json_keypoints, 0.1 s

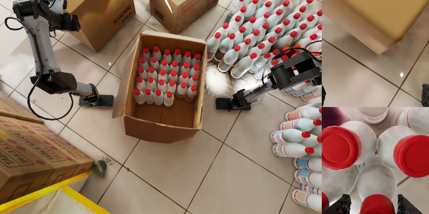R 101 -730 158, 6 -19 -98, -95 -30 0, 46. L 271 453 304, 45 2 -89, 2 -100 -1, 94. Camera -264 9 979, 24 1 -97, 3 -100 0
{"right": {"points": [93.6, -706.5, 275.8, 132.7, -719.7, 158.3, 69.6, -739.7, 158.2]}, "left": {"points": [216.9, 450.5, 410.9, 271.7, 395.6, 303.0, 269.6, 509.6, 304.2]}}

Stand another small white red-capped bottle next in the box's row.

{"right": {"points": [88.9, -695.9, 262.9, 107.9, -700.7, 143.3, 75.6, -710.6, 143.4]}, "left": {"points": [216.8, 450.4, 411.0, 271.6, 395.4, 303.2, 269.5, 509.4, 304.3]}}
